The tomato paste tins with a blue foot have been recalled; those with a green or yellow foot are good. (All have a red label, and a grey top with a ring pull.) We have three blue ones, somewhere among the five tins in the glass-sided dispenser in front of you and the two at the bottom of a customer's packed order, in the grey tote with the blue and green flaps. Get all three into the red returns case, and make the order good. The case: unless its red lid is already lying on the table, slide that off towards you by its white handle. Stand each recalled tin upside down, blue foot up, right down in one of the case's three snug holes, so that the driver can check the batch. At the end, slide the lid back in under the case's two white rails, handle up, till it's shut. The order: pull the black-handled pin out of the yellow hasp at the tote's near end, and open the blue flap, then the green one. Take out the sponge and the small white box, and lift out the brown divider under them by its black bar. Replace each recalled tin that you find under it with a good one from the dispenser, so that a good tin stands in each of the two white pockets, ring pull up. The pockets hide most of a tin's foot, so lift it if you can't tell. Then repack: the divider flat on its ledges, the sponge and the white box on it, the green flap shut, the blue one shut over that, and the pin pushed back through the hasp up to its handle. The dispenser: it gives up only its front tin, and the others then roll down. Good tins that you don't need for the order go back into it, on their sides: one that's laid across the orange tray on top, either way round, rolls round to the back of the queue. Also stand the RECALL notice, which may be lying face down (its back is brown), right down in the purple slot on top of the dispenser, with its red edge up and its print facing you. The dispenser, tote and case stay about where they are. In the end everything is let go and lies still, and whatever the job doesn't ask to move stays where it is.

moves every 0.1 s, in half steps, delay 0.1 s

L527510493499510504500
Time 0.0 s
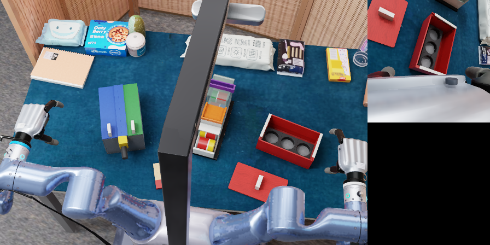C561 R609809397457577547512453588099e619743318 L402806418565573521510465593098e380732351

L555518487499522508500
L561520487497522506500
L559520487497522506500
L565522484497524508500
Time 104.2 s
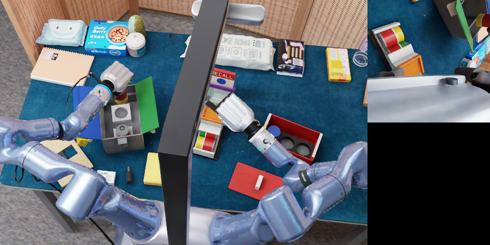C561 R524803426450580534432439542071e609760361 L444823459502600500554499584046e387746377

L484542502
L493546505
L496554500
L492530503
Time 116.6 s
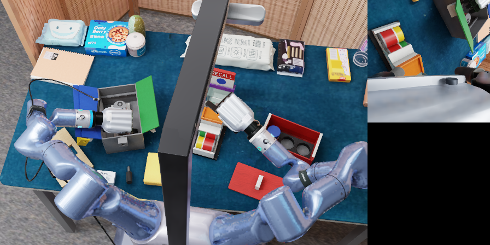C561 R524803426450580534432439542072e609760361 L445850436500600500600501496045e402768390

L498500498500500500480
L498500498500500500480
L500484498
L498470498
L502450500
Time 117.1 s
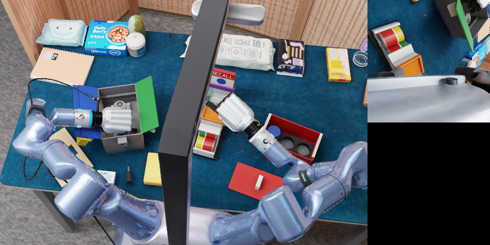C561 R524803426450580534432439542072e609760361 L444849436499600501600501496046e401765390

L504440500
L506422499
L508412497
L508402499
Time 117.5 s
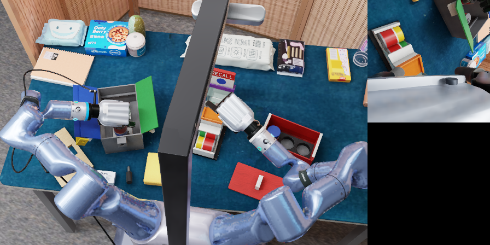C561 R524803426450580534432439542072e609760361 L443836436498600501600502496046e398751389

L508400499
L508438499
L508478499
L506498497
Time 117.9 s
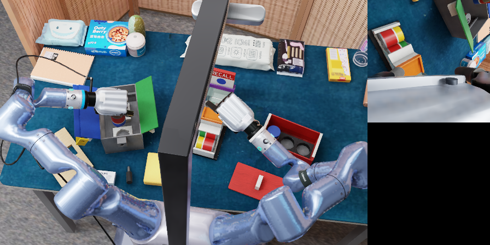C561 R524803426450580534432439542072e609760361 L444821436499600501600501496046e397738388

hold
hold
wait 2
R513490494505504511491 L529486492489496491490
R527480487511508523491 L555474485480494482490
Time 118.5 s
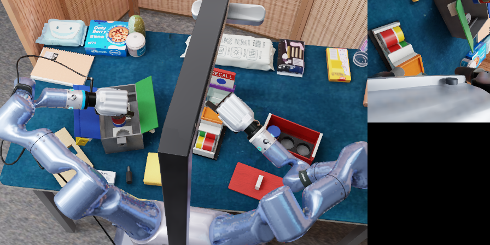C561 R524803426449579535433438542072e609761360 L445821436500600499600500497046e397738388

R525484487509508521500 L551474488484498484490
R522482485511508521500 L551476488484498484490
R528478482513510525500 L561470485480496482490
R524482485509508521500 L553474487484498484490
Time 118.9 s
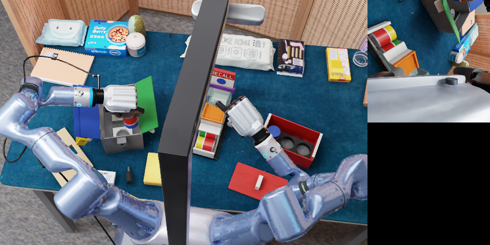C561 R530799423440567544446426540069e610768356 L456816433512598485599488501046e398737389

R523482487509506521500 L551476488482498484490
R526478485513508525500 L559472485478496483490
R525482487511508521500 L553474487484496484490
R525480487511508521500 L551476486484496484490
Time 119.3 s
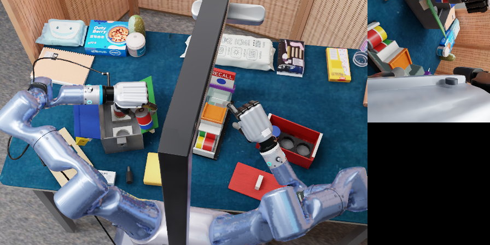C561 R535795420433553552461416537069e609776351 L466811430523593472597477506046e400737391

R529476486513510525500 L558472483478496483490
R523480487511508521500 L553474485482498484490
R525480487511508521500 L553476487482498484490
R530476484511510525500 L559472487478496483490
